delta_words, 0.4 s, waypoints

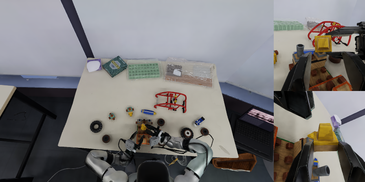R 54 897 223, -84 18 52, 14 -84 52, 31. L 14 892 182, 53 -2 85, 83 -19 -52, 42. Camera 1021, 0 88 48, 100 0 0

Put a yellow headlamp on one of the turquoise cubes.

R close 13 L right 14 away 32 ccw 1 tipright 2 close 1
